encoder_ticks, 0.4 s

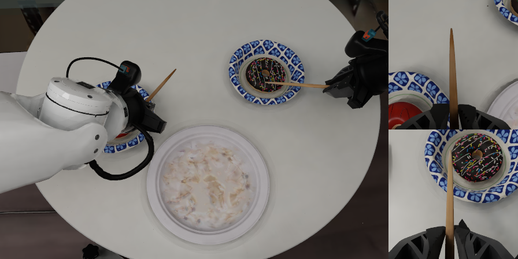R joints 32 -24 -58 -86 67 24 39, 478 -328 151, 30 35 -89, 76 -65 0, 5. L joints -18 -57 41 -105 -121 15 27, 500 37 153, 52 -30 -80, -57 -82 -5, 6. Camera 159 1 762, 40 -7 -91, -17 -99 0
2410,1771,1392,1071,2812,2315,2488,5,1842,1403,2517,848,676,2217,2350,6

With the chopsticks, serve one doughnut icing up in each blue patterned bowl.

2354,1895,1412,1002,2779,2191,2434,0,1881,1508,2552,776,756,2097,2429,0
